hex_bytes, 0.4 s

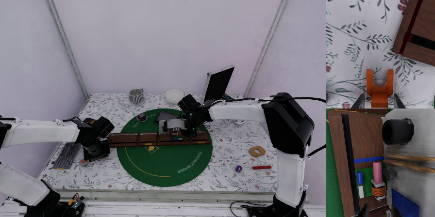R 96 591 516, -26 89 36, 1 -38 93, 28. L -292 635 403, -9 97 24, 94 0 35, 34. Camera 655, 0 65 76, 100 0 0

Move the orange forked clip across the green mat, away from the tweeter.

800800800800800800B6E8008008007F880780BE4B
